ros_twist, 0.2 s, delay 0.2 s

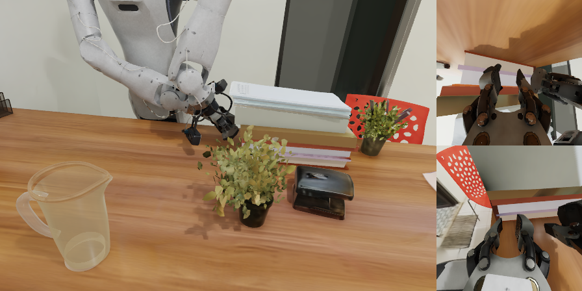R 153 392 54, 4 96 -27, 100 -4 0, 28. L 249 387 53, -27 54 -80, -85 -52 -7, 29. Camera 1110 466 498, -86 -12 -50, -16 99 4

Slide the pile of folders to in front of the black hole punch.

right_twist: {linear: {x: 0.020, y: -0.127, z: 0.025}, angular: {x: 0.00, y: 0.01, z: 0.02}}
right_gripper: {position: 0.098}
left_twist: {linear: {x: 0.161, y: -0.108, z: 0.064}, angular: {x: -0.01, y: 0.01, z: 0.01}}
left_gripper: {position: 0.098}
